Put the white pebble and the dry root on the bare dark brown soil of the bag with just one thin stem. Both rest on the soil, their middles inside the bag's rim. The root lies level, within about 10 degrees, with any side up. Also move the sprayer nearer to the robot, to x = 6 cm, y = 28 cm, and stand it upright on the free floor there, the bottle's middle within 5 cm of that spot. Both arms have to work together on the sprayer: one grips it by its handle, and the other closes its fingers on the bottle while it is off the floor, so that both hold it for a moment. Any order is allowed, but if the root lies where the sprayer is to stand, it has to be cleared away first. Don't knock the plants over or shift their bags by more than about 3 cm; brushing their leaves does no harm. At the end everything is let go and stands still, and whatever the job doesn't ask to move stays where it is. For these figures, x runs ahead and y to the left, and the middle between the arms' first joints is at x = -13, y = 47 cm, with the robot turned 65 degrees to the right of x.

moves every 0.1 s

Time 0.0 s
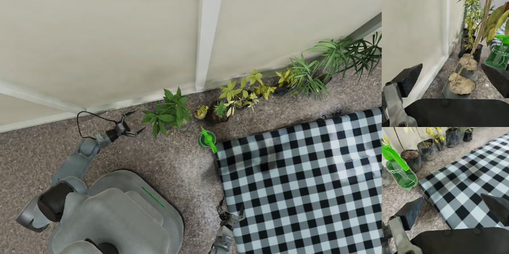C585 R552801182533557575591502459102e487711059 L433800286580524555556501417102e341733174

R489506509499494500495
R478513517498488501495
R479513517498488501500
R480513517498488501494
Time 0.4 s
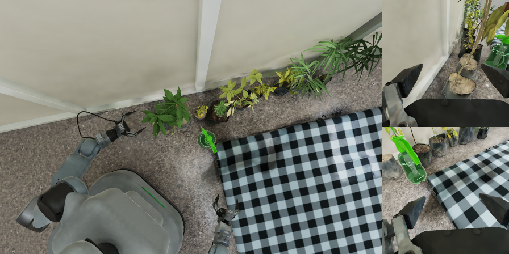C585 R544805187521560578596502473097e493713061 L433800286580524555556501417102e341733174

R476515519497487501494
R480513516497489500500
R479513517498488500494
R476515520498486500495
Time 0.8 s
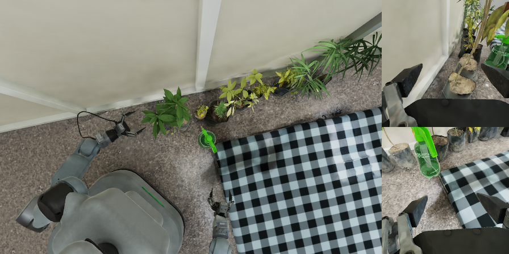C585 R535811194507563578600501491090e501716064 L433800286580524555556501417102e341733174

R480513517498489500500
R480512517498489500494
R476515519497486500495
R481512517498489500500
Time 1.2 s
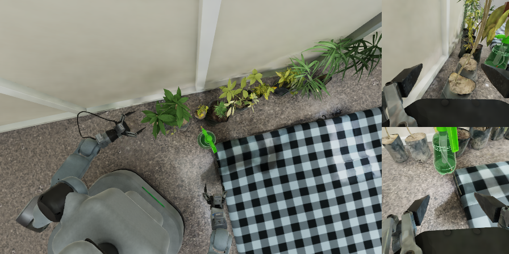C585 R525816201493565575600501508083e508722070 L433800286580524555556501417102e341733174

R481511517498489500494
R476515519497486500495
R481511517498489500500
R482511517498489499494
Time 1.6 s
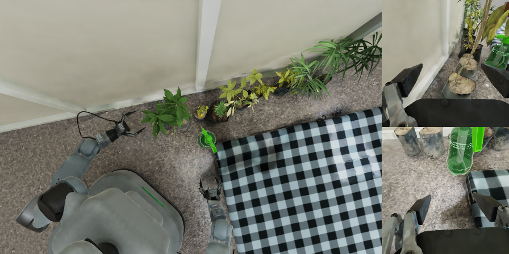C585 R517822207481568571597501525078e513728077 L433800286580524555556501417102e341733174

R477515519498486499494
R481511518499489500500
R482511517498489499494
R477514518497486499495
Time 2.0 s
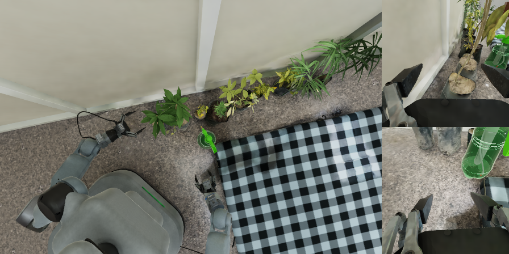C585 R508827213469571564590501543071e517735086 L433800286580524555556501417102e341733174

R481510517498489499500
R483512517498489499500
R477515519498486499500
R482511517499489499500
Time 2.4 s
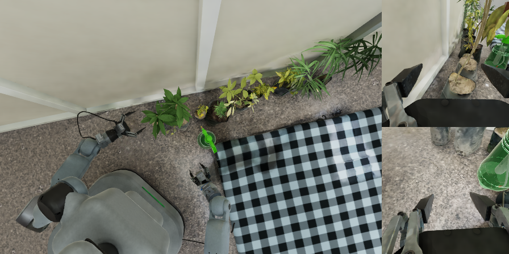C585 R499832220459573555581501558069e520742097 L433800286580524555556501417102e341733174

R482510517499489499494
R478514518498486498494
R481510517499489499495
R482511516499489499500
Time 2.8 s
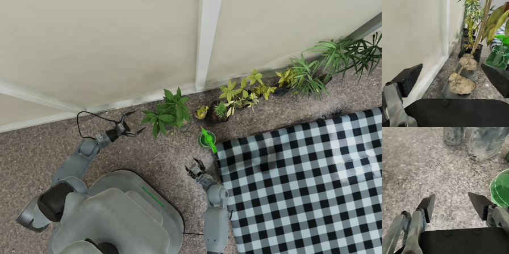C585 R491837226452575546570501571063e521747109 L433800286580524555556501417102e341733174

R479515518498486498500
R482511517499489498500
R483511516499489498500
R478515516498486498500
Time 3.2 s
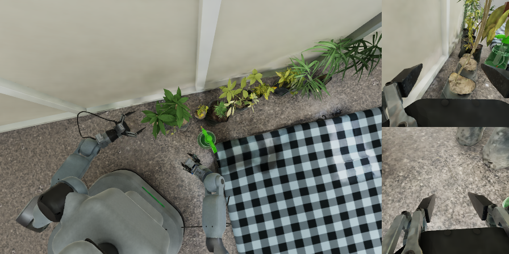C585 R483842232447577535556501583063e522751122 L433800286580524555556501417102e341733174

R481510517499489498500
R484511515499489498500
R483513514498488498500
R482511516499489498500
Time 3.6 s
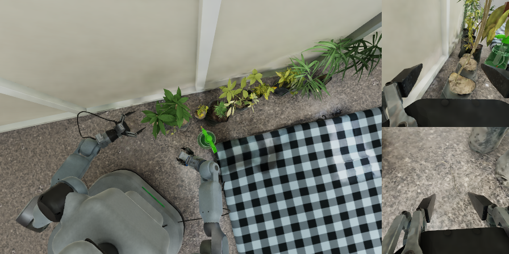C585 R475846239444579525542501591063e521754136 L433800286580524555556501417102e341733174

R492507509499494499500
R494507505499495499500
R493507506499494499500
R490505508500494499500
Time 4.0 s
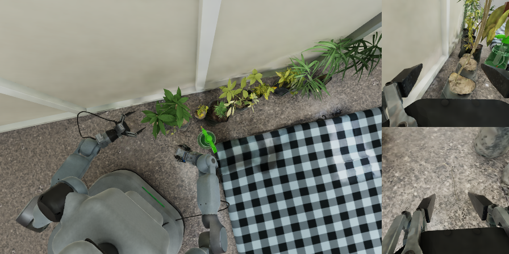C585 R471849242443580520534501594063e519754145 L433800286580524555556501417102e341733174

R494505507500495499500
R495505504499496499500
R495504504499497499500
R495503504500497499500
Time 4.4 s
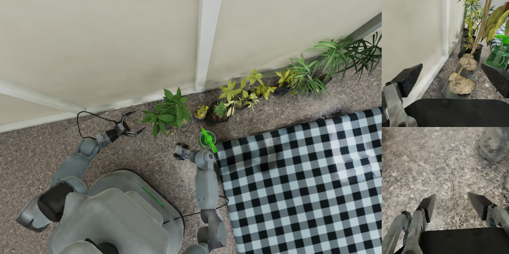C585 R469851244443581516529501596063e518754150 L433800286580524555556501417102e341733174

R495503503500497499500e503497512
R496503503500497499500e504496512
R499502502
hold
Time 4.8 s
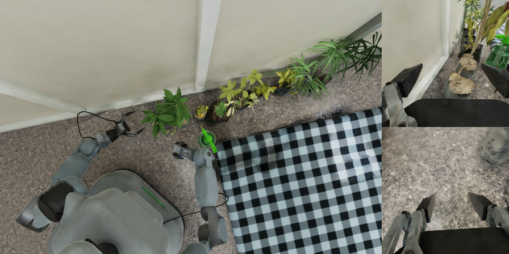C585 R468852244444581514526501597063e519753153 L433800286580524555556501417102e341733174

hold
hold
R498502502500500500476
R496504503500500500476
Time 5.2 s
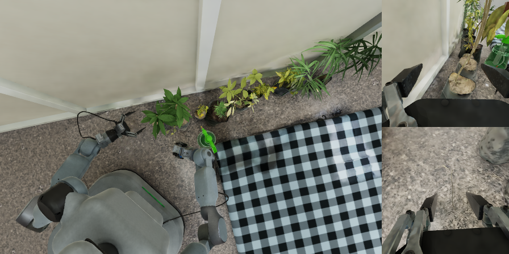C585 R467852245443581515526501597049e519753153 L433800286580524555556501417102e341733174

R496504502500500500484
R498505502500500500483
R498506502500499500487
R498505501499499500491
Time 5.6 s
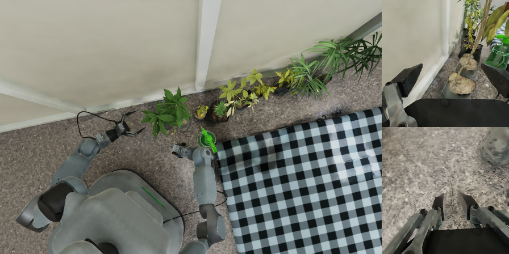C585 R466854246443581514526501597028e517754155 L433800286580524555556501417102e341733174

R498505502
R497505502e503497506
R497504501e505497505
R499505500
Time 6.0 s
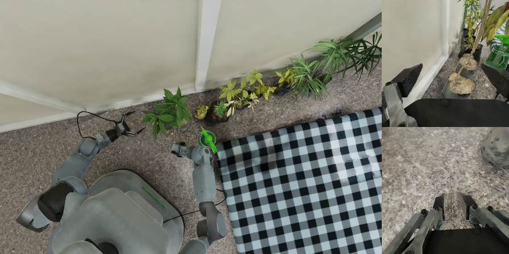C585 R464856247443581514525502597027e517753158 L433800286580524555556501417102e341733174

R498506501
R497505502
R497505502
R498505502
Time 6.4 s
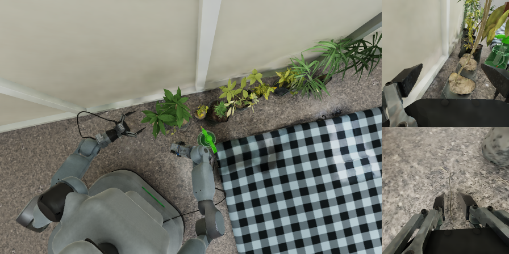C585 R463858247443581514525502597027e516753160 L433800286580524555556501417102e341733174

R498504501
R499503501
R500503500e505497503
R500503500e506496503
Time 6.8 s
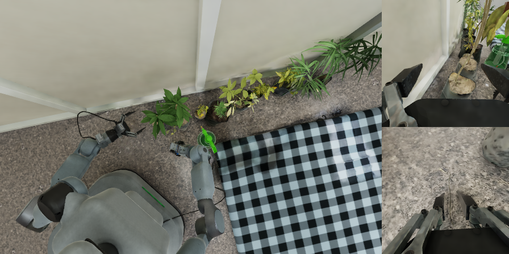C585 R462859248443581514526502597027e516753161 L433800286580524555556501417102e341733174

R503504499
R502504499
R500500500
R500500500500500500500
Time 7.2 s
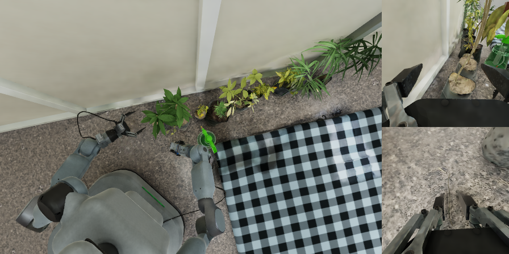C585 R462859248443581514525501597027e516752162 L433800286580524555556501417102e341733174

hold
hold
R500502500500500500480
R500503500500500500480
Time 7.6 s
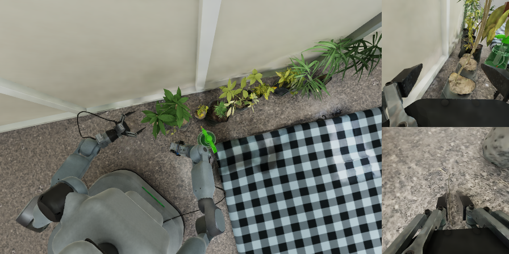C585 R462859248442580514525501597014e516752162 L433800286580524555556501417102e341733174

R501503500500500500488
R501502499
R501501499
R501500499
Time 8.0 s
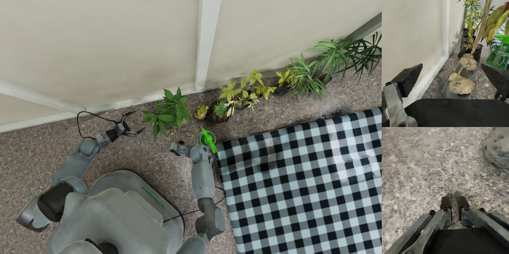C585 R462859249442580514525501597009e517752162 L433800286580524555556501417102e341733174

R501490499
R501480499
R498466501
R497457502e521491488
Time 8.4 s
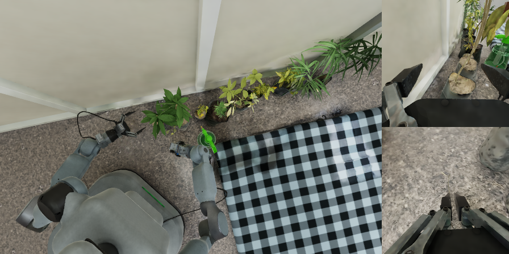C585 R463850248443581513526502597009e520751159 L433800286580524555556501417102e341733174

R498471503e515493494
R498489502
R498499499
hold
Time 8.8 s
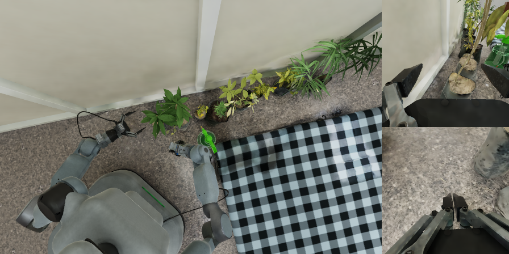C585 R463845249442581514525501597005e523750157 L433800286580524555556501417102e341733174

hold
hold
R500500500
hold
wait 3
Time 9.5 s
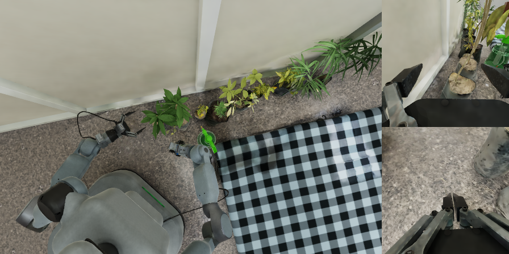C585 R463845248442581514525501597004e523750158 L433800286580524555556501417102e341733174

R505504500499495495522
R509509499498489490522
R507505502499493494515
R507505501499494495526
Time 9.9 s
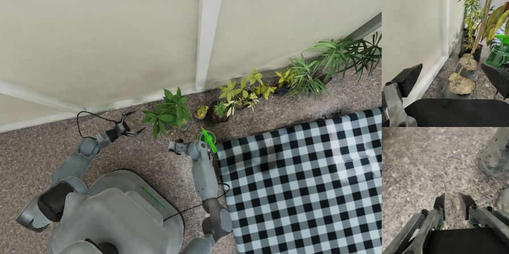C585 R465848248449586507515501599029e523748164 L433800286580524555556501417102e341733174

R509509498499492493523
R507506502500492493515
R505504500500496496500
R505504500500496496513
